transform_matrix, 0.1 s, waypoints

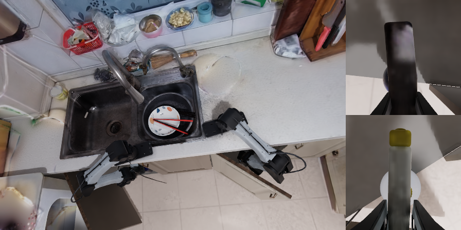R -89 -361 -444, 29 -28 -92, -67 -74 1, 25. L 44 354 -432, 46 -3 -89, -4 -100 2, 23. Camera -302 -101 928, 42 9 -90, -24 -95 -21
right matrix: 0.682 -0.672 0.288 -0.089 -0.612 -0.740 -0.279 -0.361 0.401 0.014 -0.916 -0.444; gripper: 0.025
left matrix: 0.886 -0.041 0.462 0.044 -0.029 -0.999 -0.033 0.354 0.463 0.016 -0.886 -0.432; gripper: 0.023

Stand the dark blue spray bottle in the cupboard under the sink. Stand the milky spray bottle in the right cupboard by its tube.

right matrix: 0.656 -0.670 0.348 -0.071 -0.614 -0.742 -0.270 -0.354 0.439 -0.036 -0.898 -0.438; gripper: 0.000
left gripper: 0.000
